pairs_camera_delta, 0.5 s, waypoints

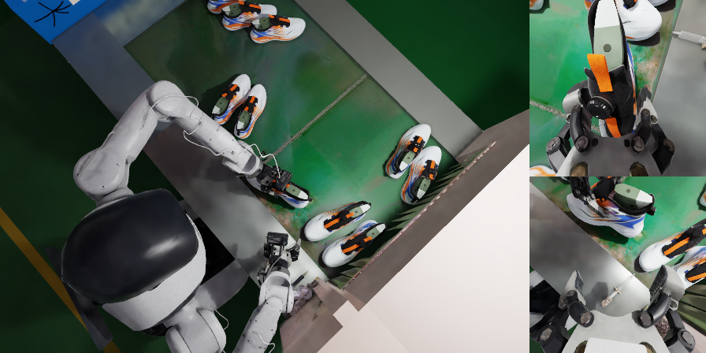R 66 226 1192, 13 -62 78, 99 9 -10, 119. L 68 40 1300, 67 45 59, -52 85 -7, 76. Camera 1382, 0 -18 -98

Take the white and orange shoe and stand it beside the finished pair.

R: position x=+3 y=+5 z=+3 rotation rx=-1.0 ry=+0.1 rz=+0.3 grip=+1 | L: position x=+53 y=+13 z=+1 rotation rx=-0.5 ry=-4.0 rz=-20.6 grip=-41
